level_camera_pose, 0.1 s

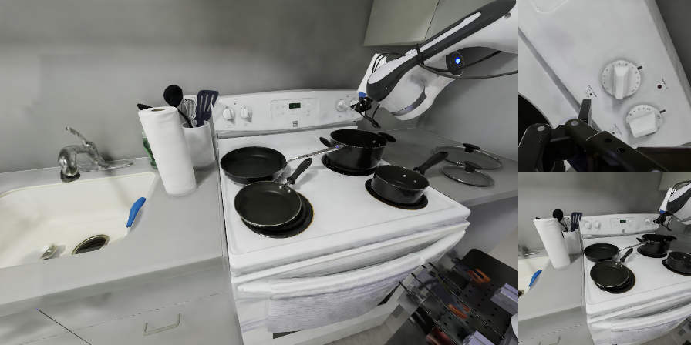R 415 147 830, -21 39 90, 44 -78 44, 89. Camera 404, -1 53 85, 100 2 0
R604537458479539590544422544089

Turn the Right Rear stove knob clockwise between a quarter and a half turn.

hold
